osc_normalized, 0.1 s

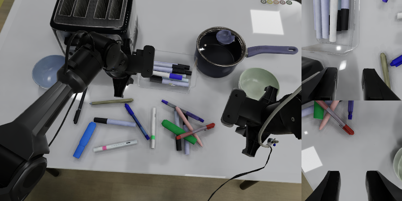R 293 -237 183, 24 5 -97, 90 -38 20, 26. L 456 55 132, 32 -19 -93, -93 12 -35, 25. Camera 111 -14 692, 42 1 -91, 3 -100 0

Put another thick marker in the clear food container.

[0.000, 0.000, 0.000, 0.000, 0.000, 0.000, 0.39, -0.072, 0.050, -0.017, 0.007, 0.054, 0.003, 0.42]
